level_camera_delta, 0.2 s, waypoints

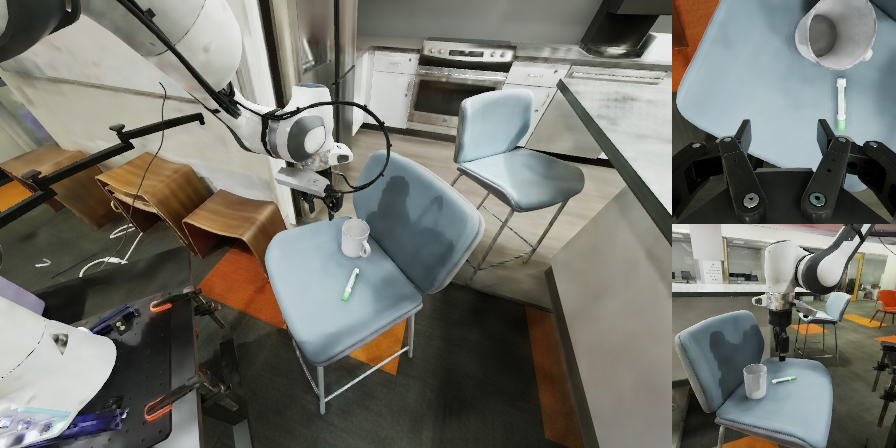R -49 503 539, 2 100 -6, 87 -4 -50, 64. Camera 726, -1 71 70, 100 1 0

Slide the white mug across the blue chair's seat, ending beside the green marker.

R539534525503485500499
